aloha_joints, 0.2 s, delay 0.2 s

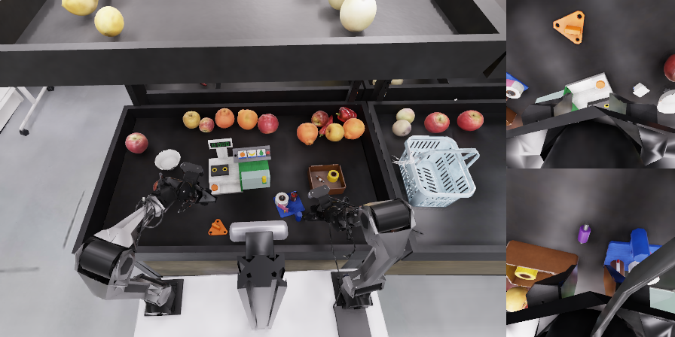R joints 10 99 -20 -3 -19 -6, 296 -239 89, 57 10 -81, -30 95 -9, 32. L joints -21 85 -49 -1 36 0, 304 180 205, 37 -15 -91, 34 94 -2, 50. Camera -160 -4 1084, 54 0 -84, -3 -100 -2
[-0.368, 1.492, -0.855, -0.017, 0.630, -0.007, 0.59, 0.181, 1.731, -0.351, -0.055, -0.337, -0.100, 0.38]

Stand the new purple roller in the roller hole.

[-0.368, 1.492, -0.855, -0.017, 0.630, -0.007, 0.57, 0.176, 1.861, -0.283, 0.070, -0.676, 0.012, 0.37]
